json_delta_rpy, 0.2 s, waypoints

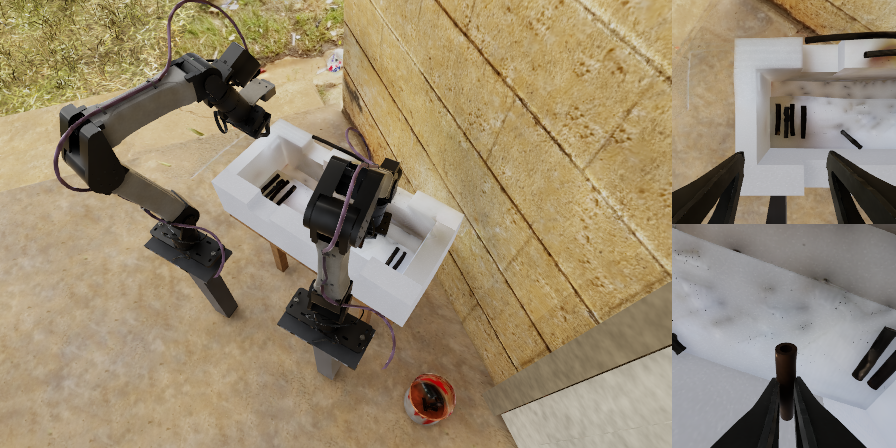R 249 -173 469, -1 10 -99, 23 -97 -10, 10. L 280 158 669, 42 -4 -91, -10 -100 0, 60. Camera -252 -374 1401, 45 26 -85, 50 -87 0

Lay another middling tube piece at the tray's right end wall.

{"right": {"position": {"x": 15.5, "y": -37.2, "z": 10.0}, "rotation": {"roll": -3.6, "pitch": -6.9, "yaw": -11.7}, "grip": 0.08}, "left": {"position": {"x": -0.7, "y": 0.2, "z": 0.3}, "rotation": {"roll": 0.0, "pitch": 0.0, "yaw": 0.1}}}
